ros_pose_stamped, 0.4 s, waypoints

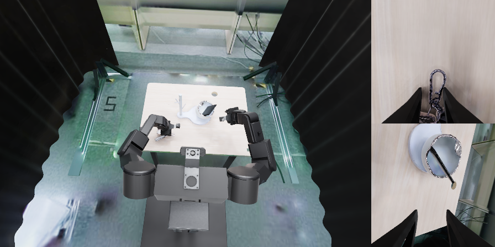R 513 -230 199, 55 35 -76, 75 20 63, 39. L 454 139 13, 2 -30 -95, -100 -4 -1, 28. Camera -183 31 1300, 49 0 -87, 4 -100 2
right_pose: {position: {x: 0.5128, y: -0.2296, z: 0.1992}, orientation: {x: 0.543, y: 0.765, z: 0.321, w: 0.130}}
right_gripper: {position: 0.0392}
left_pose: {position: {x: 0.4535, y: 0.1390, z: 0.0134}, orientation: {x: 0.712, y: -0.685, z: 0.115, w: 0.102}}
left_gripper: {position: 0.0281}

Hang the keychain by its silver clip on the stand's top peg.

right_pose: {position: {x: 0.5128, y: -0.2297, z: 0.1991}, orientation: {x: 0.543, y: 0.765, z: 0.321, w: 0.130}}
right_gripper: {position: 0.0397}
left_pose: {position: {x: 0.4494, y: 0.1390, z: 0.0104}, orientation: {x: 0.713, y: -0.685, z: 0.109, w: 0.102}}
left_gripper: {position: 0.0182}
